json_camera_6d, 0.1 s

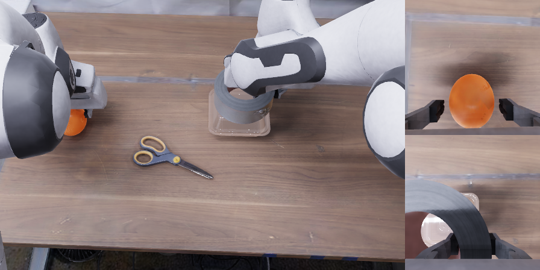R 149 -97 974, 0 56 83, 100 2 -1, 34. L -321 -52 1006, 0 56 83, 100 -1 1, 78. Camera 872, 0 -56 -83
{"right": {"position": [0.149, -0.097, 0.974], "rotation": [0.023, -0.830, 0.557, 1.000, 0.020, -0.012], "gripper": 0.034}, "left": {"position": [-0.321, -0.052, 1.006], "rotation": [-0.015, -0.830, 0.557, 1.000, -0.012, 0.008], "gripper": 0.078}}

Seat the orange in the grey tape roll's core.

{"right": {"position": [0.149, -0.094, 0.979], "rotation": [0.026, -0.832, 0.554, 1.000, 0.022, -0.014], "gripper": 0.000}, "left": {"position": [-0.321, -0.047, 1.013], "rotation": [-0.015, -0.831, 0.556, 1.000, -0.014, 0.007], "gripper": 0.078}}
